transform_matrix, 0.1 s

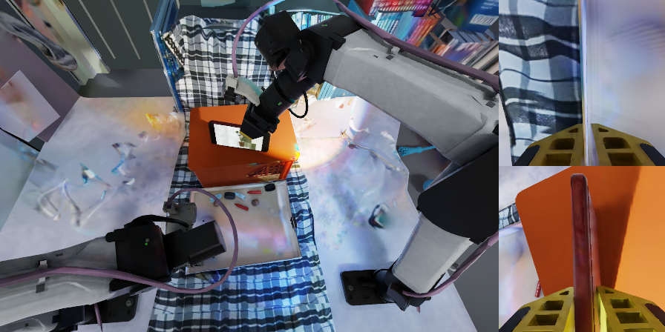R 342 -18 190, -1 56 -83, 95 -24 -18, 13. L 112 129 33, 24 1 -97, 3 -100 0, 3. Camera 48 -1 561, 47 -5 -88, -5 -100 3
right matrix: 0.298 0.954 -0.014 0.342 0.791 -0.239 0.563 -0.018 0.534 -0.179 -0.827 0.190; gripper: 0.013
left matrix: 0.971 0.029 0.238 0.112 0.028 -1.000 0.011 0.129 0.239 -0.004 -0.971 0.033; gripper: 0.003

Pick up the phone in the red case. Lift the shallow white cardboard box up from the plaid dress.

right matrix: 0.287 0.958 0.005 0.342 0.793 -0.240 0.560 -0.020 0.538 -0.156 -0.828 0.188; gripper: 0.000
left matrix: 0.971 0.034 0.238 0.110 0.033 -0.999 0.008 0.127 0.238 -0.001 -0.971 0.026; gripper: 0.000
